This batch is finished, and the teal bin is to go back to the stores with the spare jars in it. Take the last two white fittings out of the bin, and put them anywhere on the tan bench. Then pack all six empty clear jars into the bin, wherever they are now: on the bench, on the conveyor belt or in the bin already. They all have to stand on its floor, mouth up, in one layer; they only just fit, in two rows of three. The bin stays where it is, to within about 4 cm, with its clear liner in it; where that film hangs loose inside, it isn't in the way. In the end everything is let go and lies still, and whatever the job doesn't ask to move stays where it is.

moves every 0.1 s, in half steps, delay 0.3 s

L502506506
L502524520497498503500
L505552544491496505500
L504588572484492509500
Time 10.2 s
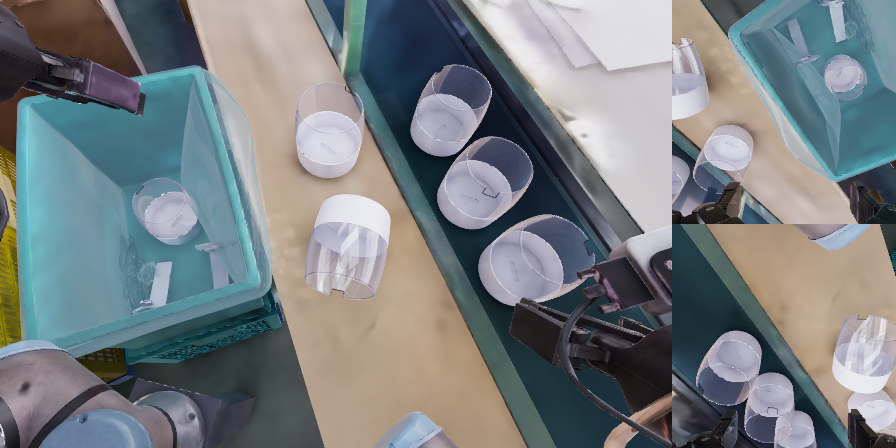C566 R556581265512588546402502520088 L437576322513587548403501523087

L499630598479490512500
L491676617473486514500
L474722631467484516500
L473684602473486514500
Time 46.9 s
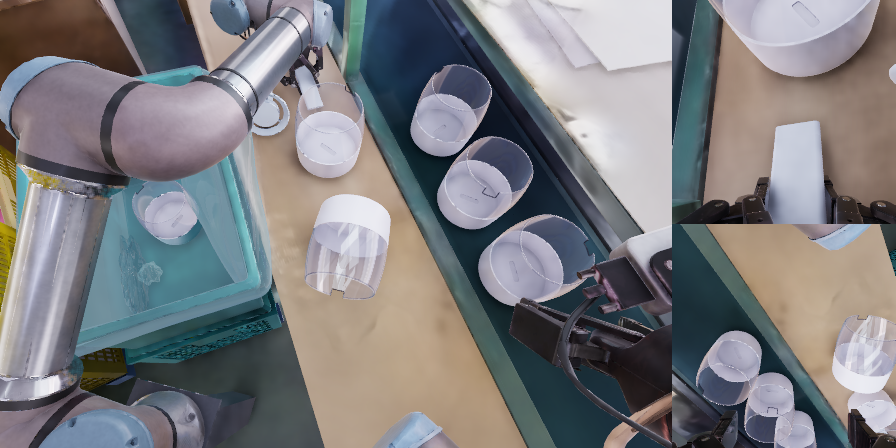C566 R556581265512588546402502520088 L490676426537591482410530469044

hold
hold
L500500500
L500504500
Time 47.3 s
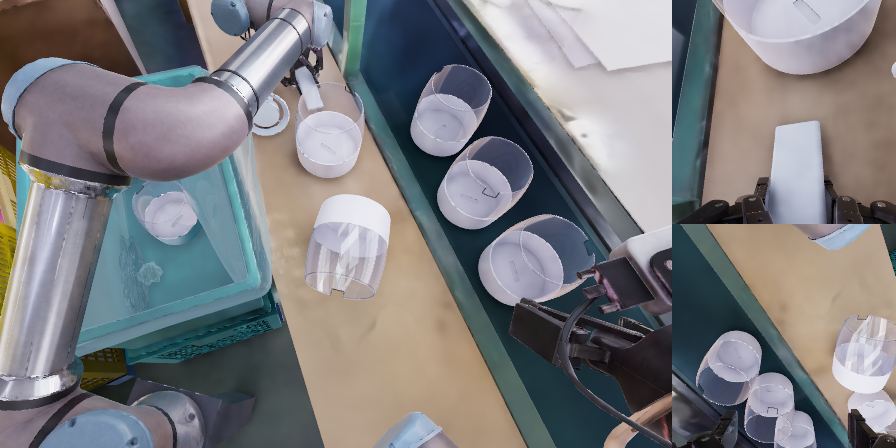C566 R556581265512588546402502520088 L490676426537591482410530468044

L500506500
L500506500
L500508500
L500510500
L499510498
L499512498
L499510498
L499510498
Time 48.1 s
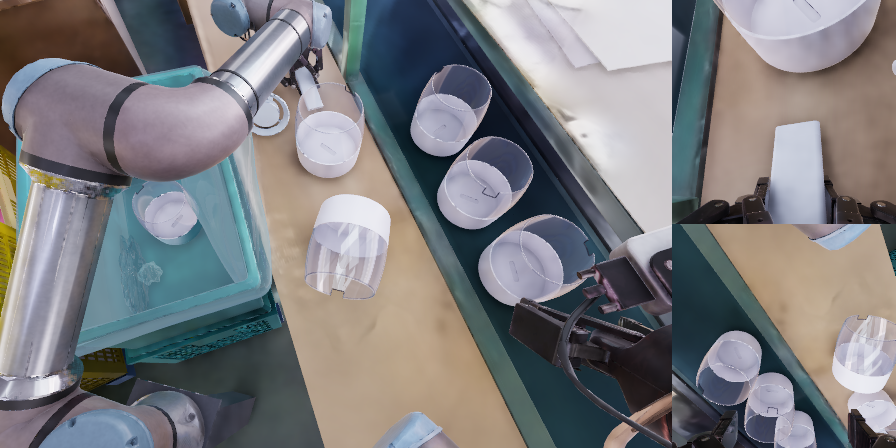C566 R556581265512588546402502520088 L489677427537591482410530468044

L499508498
L500508500
L500508500
L500506500
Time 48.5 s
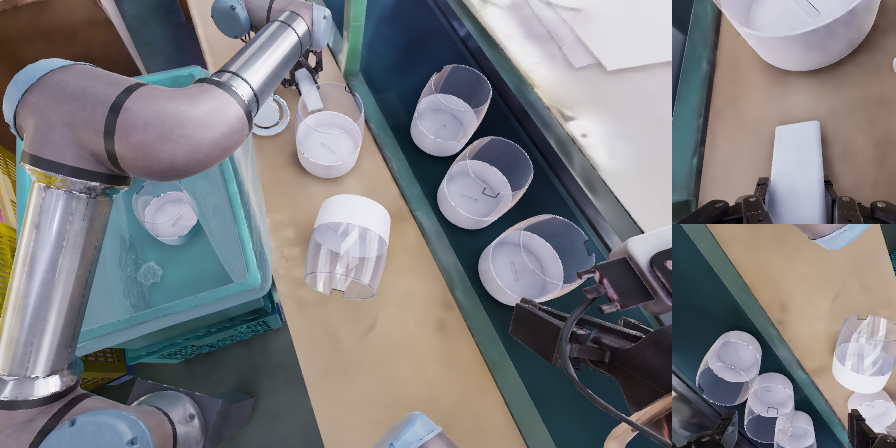C566 R556581265512588546402502520088 L489678426537591482410530468044

L502504499
L502502499
hold
hold
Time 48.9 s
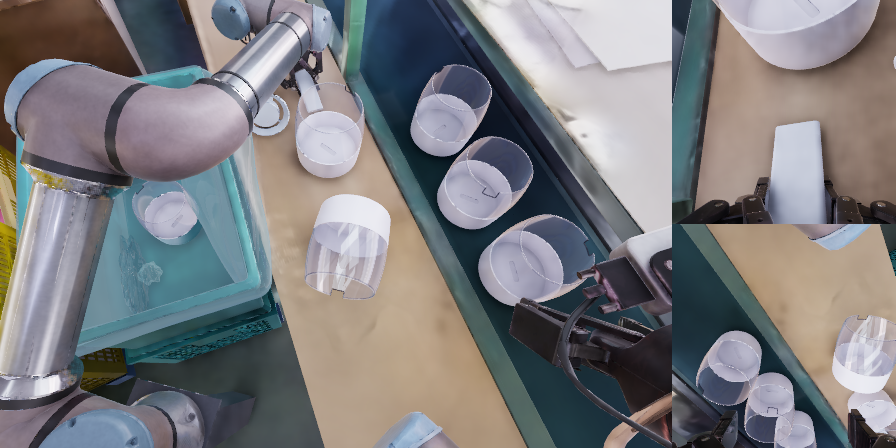C566 R556581265512588546402502520088 L489678426537591482410530468044

L502502499500502500526
L499502498500502500526
L499500498500502500526
L499498498500500500526
L494476502500500500522
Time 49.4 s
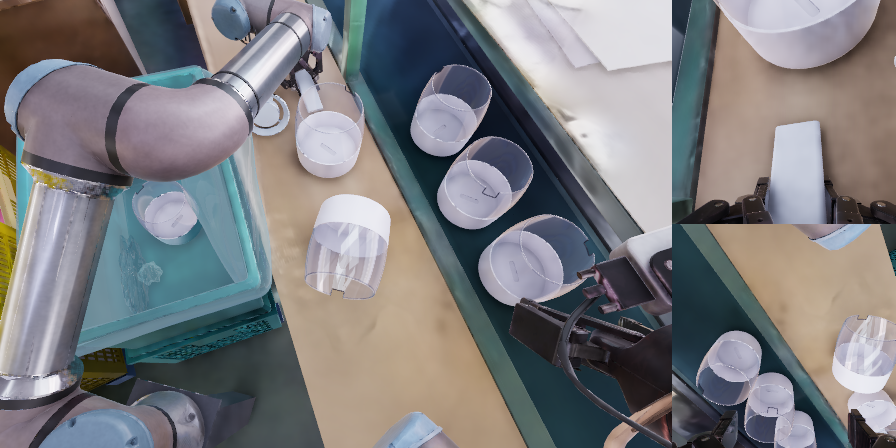C566 R556581265512588546402502520088 L489679427537591482410530468044

L488454503500500500506
L484416494498496501500
L479380485497494503500
L481362456493488504500
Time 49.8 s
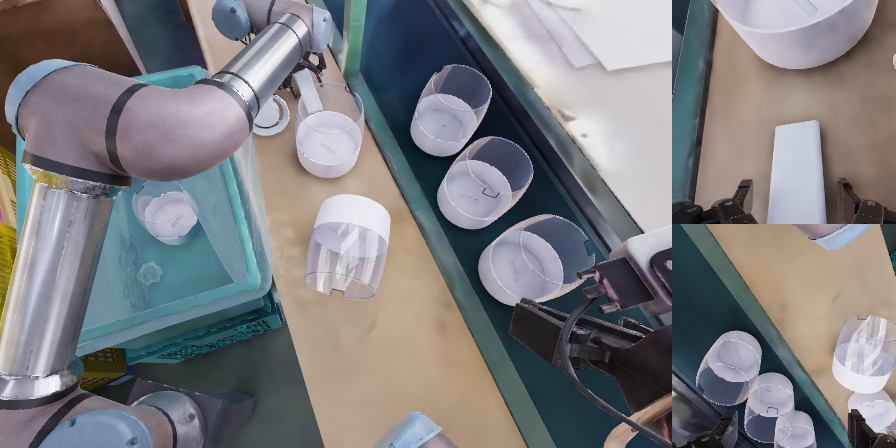C566 R556581265512588546402502520088 L489679426537591481410530469070

L486354429490484507500
L492358402486480508500
L499364382482478509500
L506370369479476508500
